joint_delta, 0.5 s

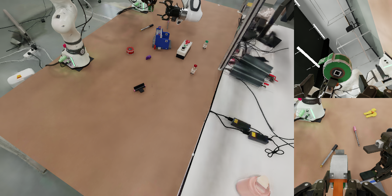R joints 31 -3 26 -129 48 147 -80, 293 25 301, -6 60 -80, 98 19 7, 35. L joints -43 53 22 -81 -80 49 -102, 345 69 269, -89 -44 10, 14 -49 -86, 83. Camera 859 -1163 863, -24 55 -80, 88 47 6

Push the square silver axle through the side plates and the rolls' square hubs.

R490515503516460491565465 L513500521508535509645460
